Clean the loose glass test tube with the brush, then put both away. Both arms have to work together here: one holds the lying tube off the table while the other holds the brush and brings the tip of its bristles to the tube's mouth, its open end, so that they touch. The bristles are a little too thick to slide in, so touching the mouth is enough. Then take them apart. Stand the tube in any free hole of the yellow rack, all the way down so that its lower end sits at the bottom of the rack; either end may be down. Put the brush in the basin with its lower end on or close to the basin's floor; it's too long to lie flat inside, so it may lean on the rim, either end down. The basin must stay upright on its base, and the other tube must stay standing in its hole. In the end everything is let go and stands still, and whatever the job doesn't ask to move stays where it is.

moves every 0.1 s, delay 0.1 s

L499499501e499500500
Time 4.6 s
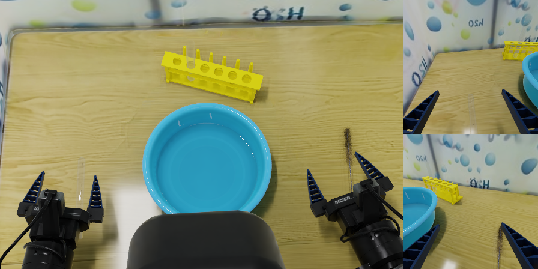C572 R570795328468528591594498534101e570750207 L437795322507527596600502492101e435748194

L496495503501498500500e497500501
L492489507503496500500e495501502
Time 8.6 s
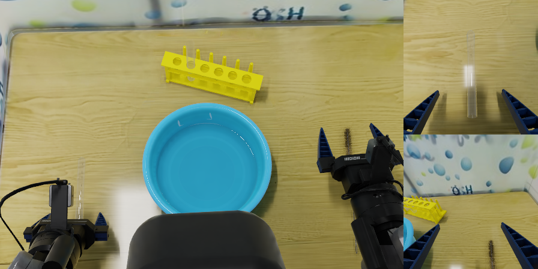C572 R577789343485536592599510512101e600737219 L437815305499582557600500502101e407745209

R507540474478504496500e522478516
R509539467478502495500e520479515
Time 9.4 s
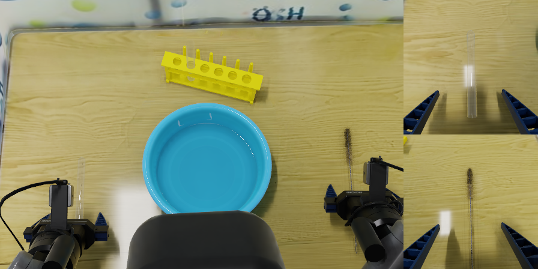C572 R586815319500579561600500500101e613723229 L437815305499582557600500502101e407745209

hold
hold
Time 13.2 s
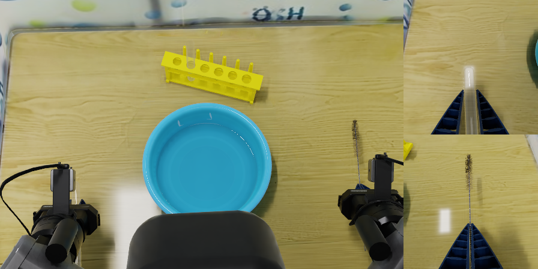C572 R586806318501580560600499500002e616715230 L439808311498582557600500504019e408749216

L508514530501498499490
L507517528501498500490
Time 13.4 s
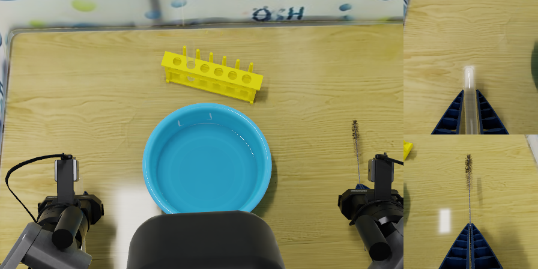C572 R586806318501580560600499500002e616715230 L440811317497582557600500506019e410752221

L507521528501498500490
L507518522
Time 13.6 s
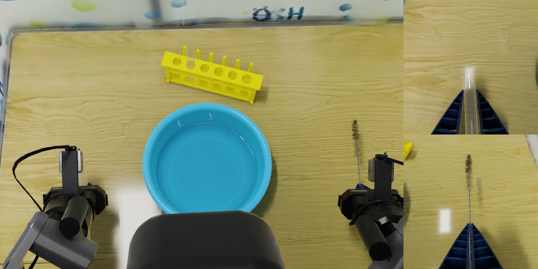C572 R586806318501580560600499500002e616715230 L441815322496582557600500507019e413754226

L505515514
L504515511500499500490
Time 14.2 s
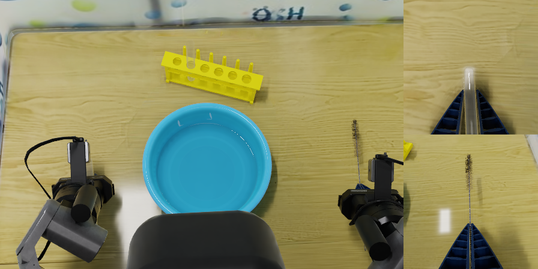C572 R586806318501580560600499500002e616715230 L442823328495582557600500508020e417757231

L502500501501500500513
L502500501
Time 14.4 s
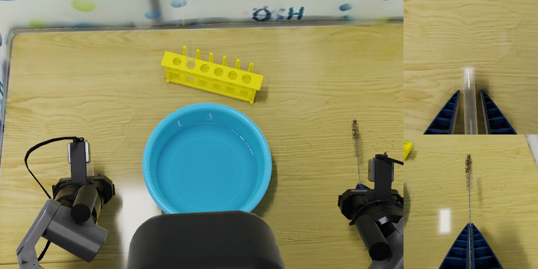C572 R586806318501580560600499500002e616715230 L442823328495582557600500508033e417757231

L502501500
L502501500
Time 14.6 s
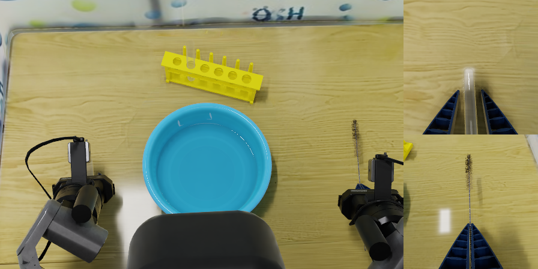C572 R586806318501580560600499500002e616715230 L442823328495582557600501508034e417757231

hold
L503499486
L505497473
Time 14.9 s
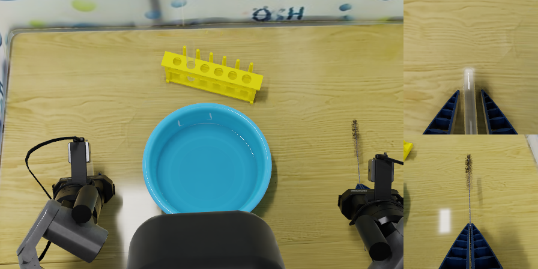C572 R586806318501580560600499500002e616715230 L442823327495582557600500508034e417757230

L505498465
L503499467
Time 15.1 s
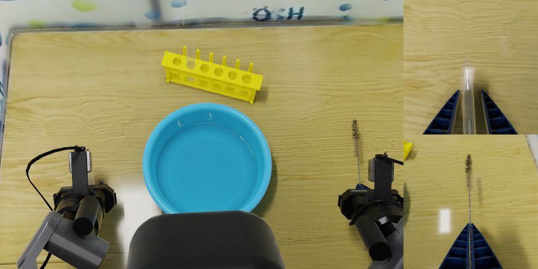C572 R586806318501580560600499500002e616715230 L443822322495581558600500508034e417756225

L502500472
L502500479
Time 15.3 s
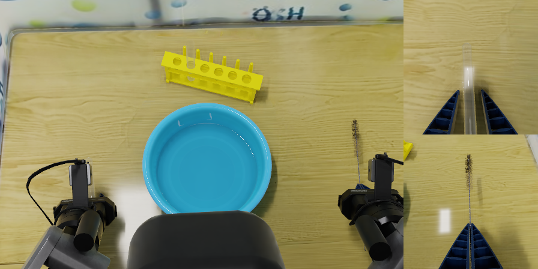C572 R586806318501580560600499500002e616715230 L444822314495582557600500509034e417755218

L502499483
L502499486
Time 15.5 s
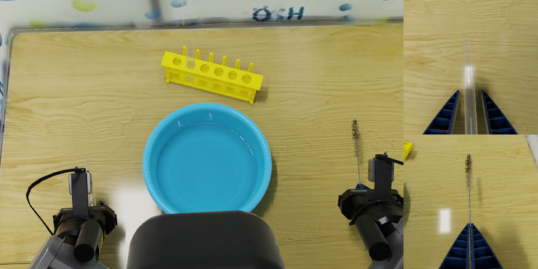C572 R586806318501580560600499500002e616715230 L444822311495582557600500509034e416754215

L502499488
L501499490
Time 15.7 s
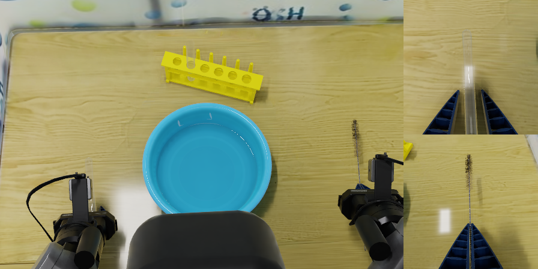C572 R586806318501580560600499500002e616715230 L444821309495582557600500509034e417753213

L501499493
L501499494
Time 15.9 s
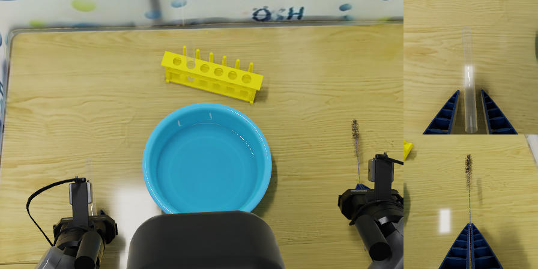C572 R586806318501580560600499500002e616715230 L444821307495582557600500509034e417752211

L501499495
L501500495
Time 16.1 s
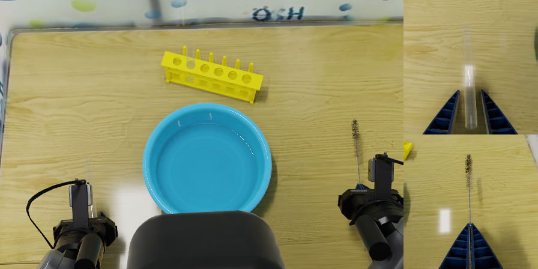C572 R586806318501580560600499500002e616715230 L445821306495582557600500509034e417752210

L501500495
L501500495
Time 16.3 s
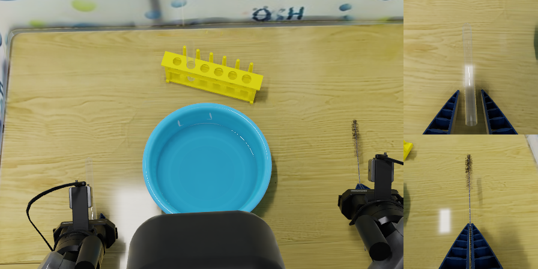C572 R586806318501580560600499500002e616715230 L445821305495582557600500509034e417752210

L501499497
hold
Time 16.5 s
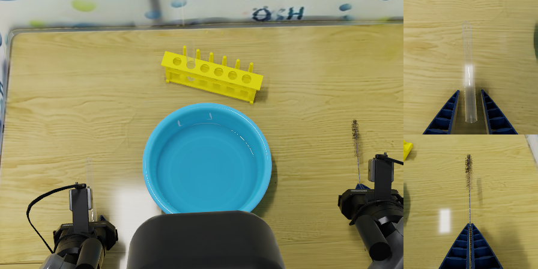C572 R586806318501580560600499500002e616715230 L445821304495582557600500509034e417751209

hold
hold
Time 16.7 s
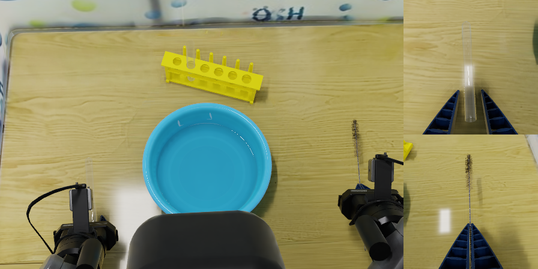C572 R586806318501580560600499500002e616715230 L445821304495582557600500508034e417751209

hold
L499504498500500500494
L499508497500500500494
L499508497499500500490
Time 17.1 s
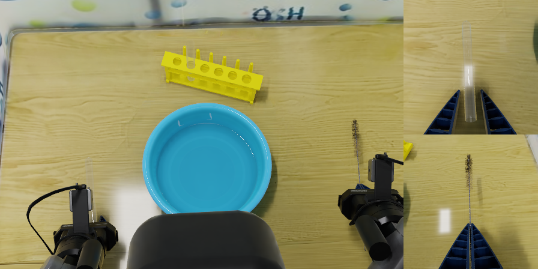C572 R586806318501580560600499500002e616715230 L445822304495582558600500508031e417751208

L500505499499500500493
L501502500500500499473
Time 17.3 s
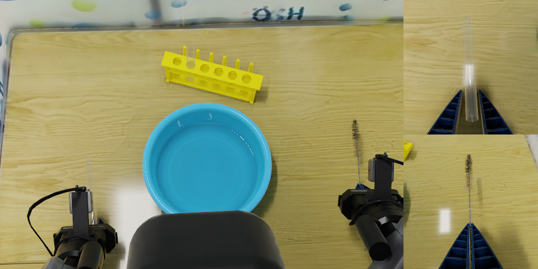C572 R586806318501580560600499500002e616715230 L444823303495582557600500509023e417751208

L501500501501500499476
L500500501500500500481
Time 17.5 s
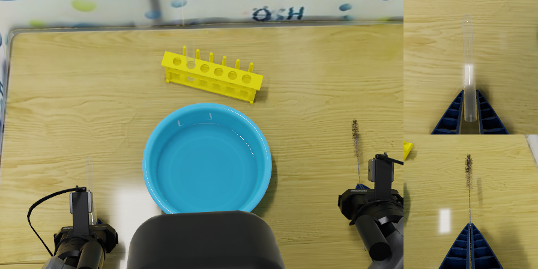C572 R586806318501580560600499500002e616715230 L445823303495582557600500508019e417751208

L499500500500500500481
L500500501500500500481
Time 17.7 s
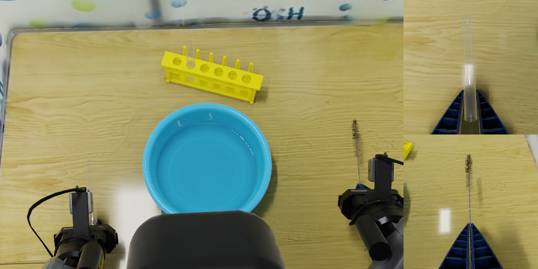C572 R586806318501580560600499500002e616715230 L445823303495582557600500509019e417751208

L500495501
L500489501
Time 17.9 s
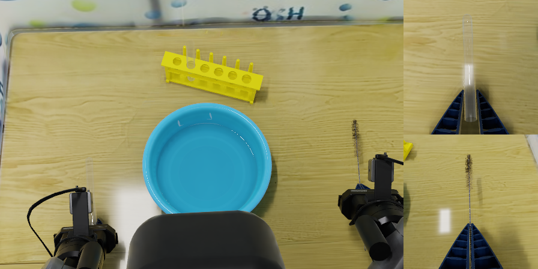C572 R586806318501580560600499500002e616715230 L445823303495582557600500509019e417751208

L500472502
L500458501
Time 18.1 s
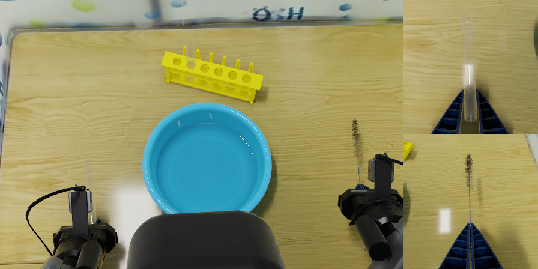C572 R586806318501580560600499500002e616715230 L445820303495582557600500509019e416751208

L500471502
L500492502
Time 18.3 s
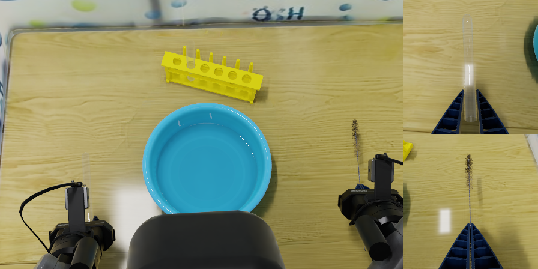C572 R586806318501580560600499500002e616715230 L445812303495582557600500509019e415750208

hold
hold
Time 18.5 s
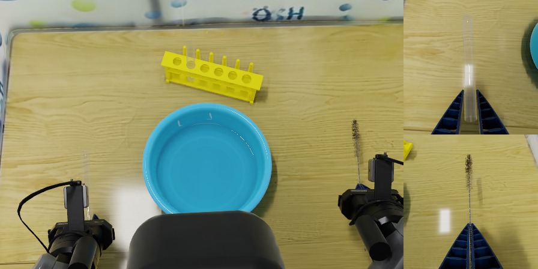C572 R586806318501580560600499500002e616715230 L445811303495582557600500509019e415750208

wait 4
L501499503501499500490e500501501
L503498510503498498490e500502504
L506497520506497495490e499503509
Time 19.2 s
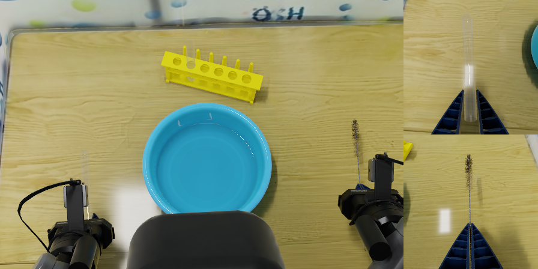C572 R586806318501580560600499500002e616715230 L445811304495582558600499510019e414750209

L508495530508495492490e499505513
L510493537510494490490e499506518
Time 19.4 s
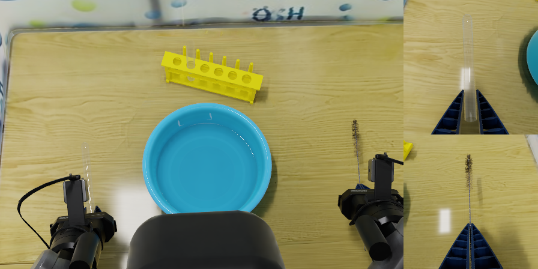C572 R586806318501580560600499500002e616715230 L447810310498578562599492513019e414751212

L513490544512493488490e498507522
L515486549513493486490e498507526
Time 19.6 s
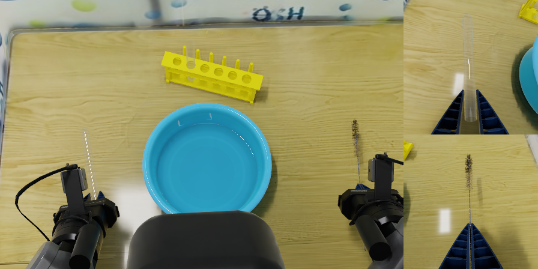C572 R586806318501580560600499500002e616715230 L449808319501572569597482518019e414753216

L518482552514494484490e499506528
L520479554514495482490e499506530
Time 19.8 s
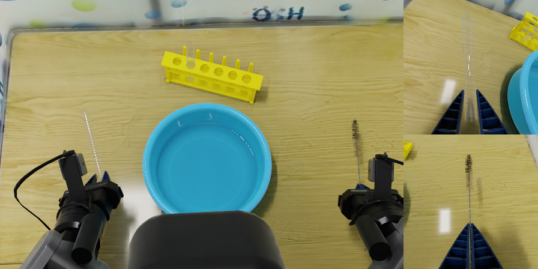C572 R586806318501580560600499500002e616715230 L453805330506565576592468521019e413754222

L521475554514495480490e500504532
L522471553513496479490e500503533
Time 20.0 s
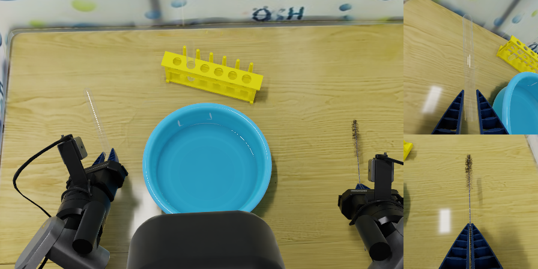C572 R586806318501580560600499500002e616715230 L456801339510558581587456520019e413755227

L523469550512498479490e501502534
L524467547511499479490e501500533
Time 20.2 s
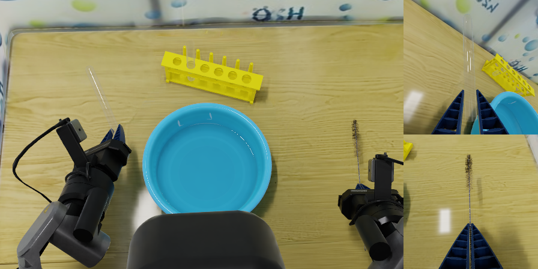C572 R586806318501580560600499500002e616715230 L462793352518546587576437517019e413755235

L523466543510501479490e502499532
L523465538509502480490e502497530
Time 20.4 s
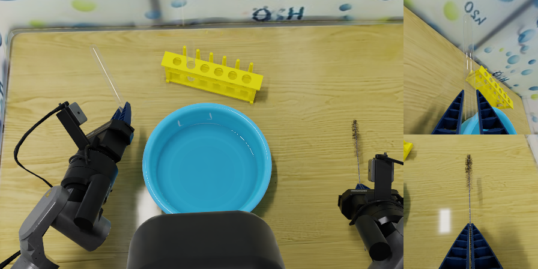C572 R586806318501580560600499500002e616715230 L465788359523538589567427514019e414755240

L520467533507502482490e502496528
L520469527506503484490e503496525
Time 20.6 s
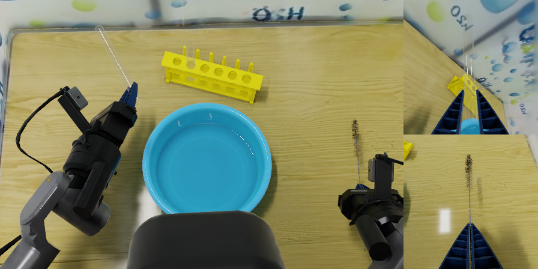C572 R586806318501580560600499500002e616715230 L470781366529529591556417509019e414754246

L517473521505503486490e503496520
L514478516504504489490e503496516
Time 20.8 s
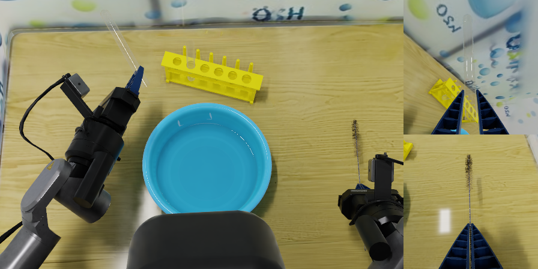C572 R586806318501580560600499500002e616715230 L474774373535520592543410503019e414753252

L511484512502503492490e502497512
L506490507501501495490e502498508
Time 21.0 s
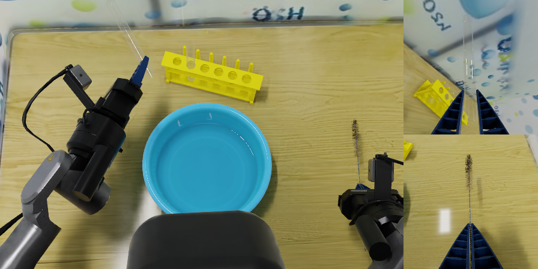C572 R586806318501580560600499500002e616715230 L476771375537517591539408501019e415753254

L504495502e501499503
L502499500
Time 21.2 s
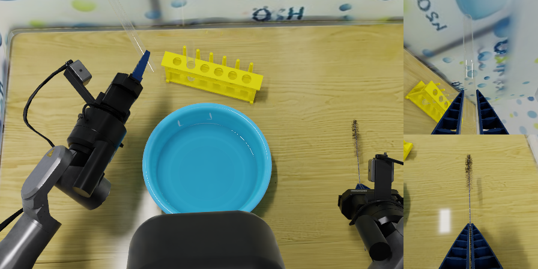C572 R586806318501580560600499500002e616715230 L477769376538516591536407501019e415753255

hold
hold
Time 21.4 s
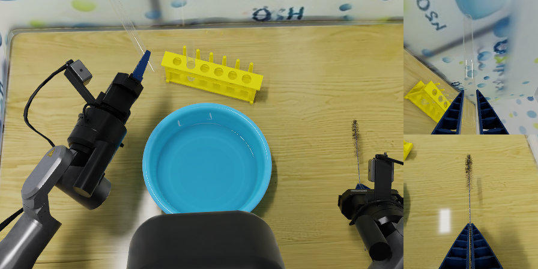C572 R586806318501580560600499500002e616715230 L477769376539515591536407500019e415752256

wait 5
R493499503500500501499e498505501
R473498512501498504499e493519504
R442493523503495507499e485536511
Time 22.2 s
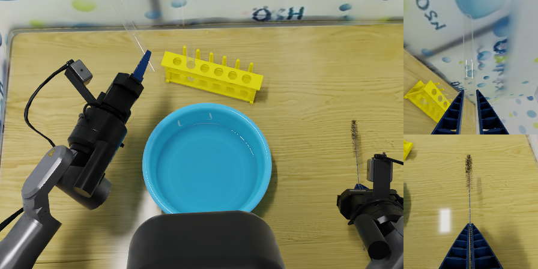C572 R584806319500580560600500500002e615718230 L477769376539515591536407500019e415752256

R412485531504491510499e475550521
R385473534504485513499e465556532
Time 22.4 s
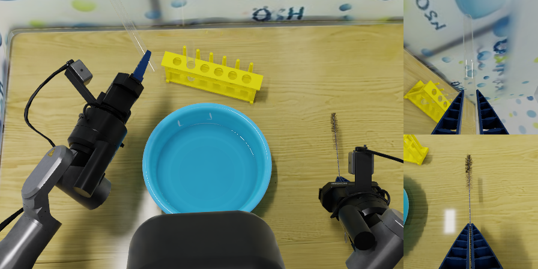C572 R566804325491579561600507507002e610729234 L477769376539515591536407500019e415752256

R370459530505480513499e457553542
R367447520507476512499e452545548
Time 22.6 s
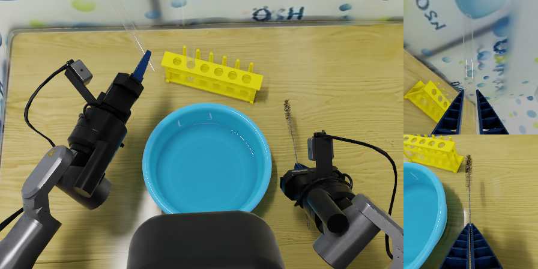C572 R547800329480577561598513517002e604737239 L477769376539515591536407500019e415752256

R379443508508474510499e452533546
R405449499507478507499e460521539
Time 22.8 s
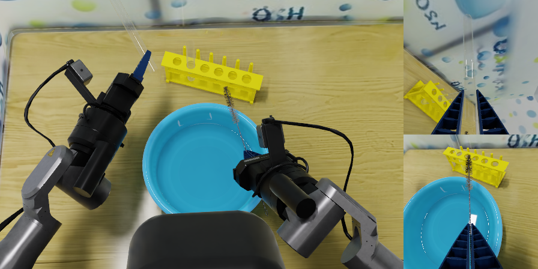C572 R520789332463572559592519535002e594745249 L477769376539515591536407500019e415752256

R442466496505486504499e474510526
R476485498502494502499e489503511
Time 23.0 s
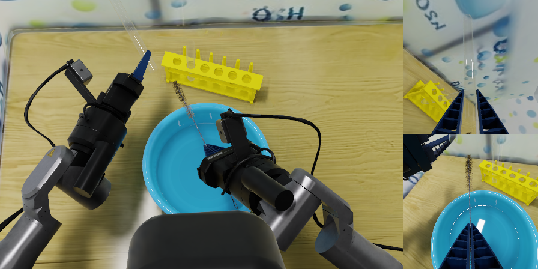C572 R503780332452568556585521548002e587749255 L477769376539515591536407500019e415752256

R495497500
hold
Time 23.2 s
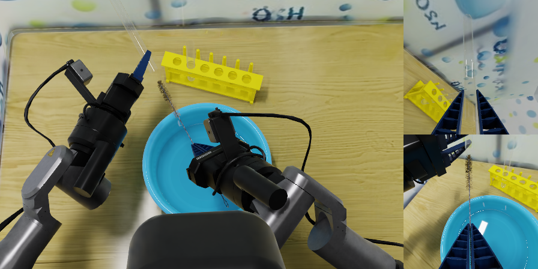C572 R500778331450567555584521551002e585750257 L477769376539515591536407500019e415752256

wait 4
R498500504
R496500507
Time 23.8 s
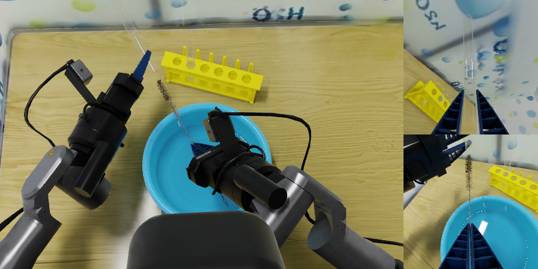C572 R499778332450567555584521551002e585750258 L477769376539515591536407500019e415752256

R497499506
R498499505
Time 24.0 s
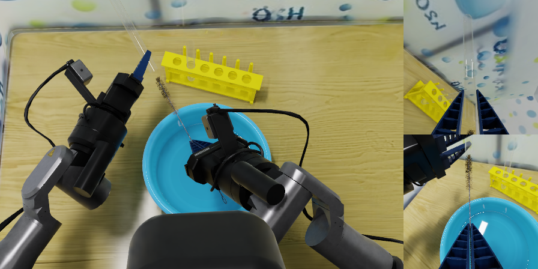C572 R499778333450567555584521551002e584750259 L477769376539515591536407500019e415752256

R498499505
R497499505
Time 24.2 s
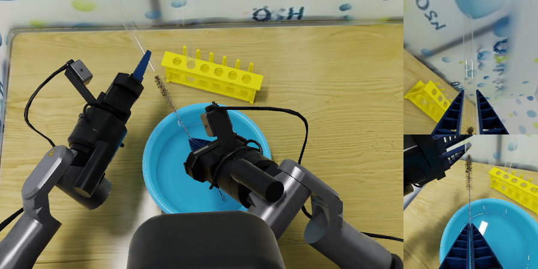C572 R498778334450567555584521551002e583750260 L477769376539515591536407500019e415752256

R498499503
R498499503
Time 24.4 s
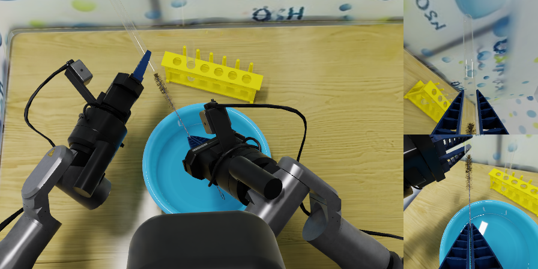C572 R498777335450567555584521551002e583750261 L477769376539515591536407500019e415752256

R498499504
R497499504
